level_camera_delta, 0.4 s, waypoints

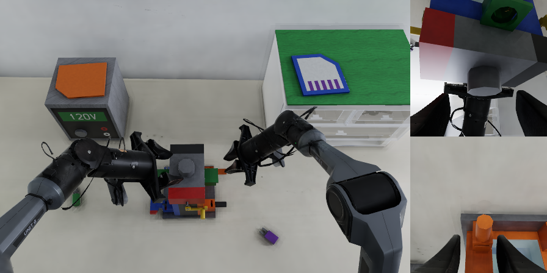R 69 801 384, -57 82 -2, 2 -1 -100, 31. L -74 669 312, 65 71 27, -38 0 92, 59. Camera 865, 0 86 51, 100 0 0

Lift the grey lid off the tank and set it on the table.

R500500500500500500499 L532531516500498499501
